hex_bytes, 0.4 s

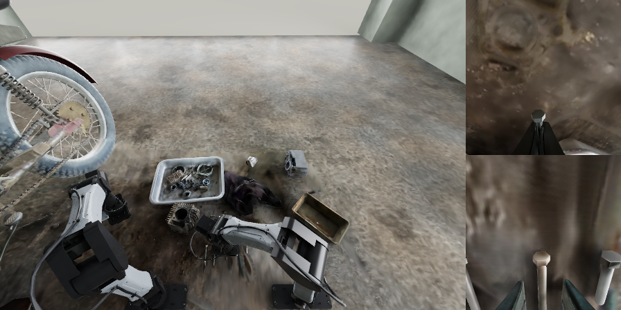R -28 809 191, 1 100 -2, 100 -1 0, 28. L -430 711 295, -2 100 6, -60 -6 79, 4. Camera 825, 0 75 66, 100 0 0

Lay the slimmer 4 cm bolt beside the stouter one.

85982D62D93189E793B695DE6307728247D7A9BFFF
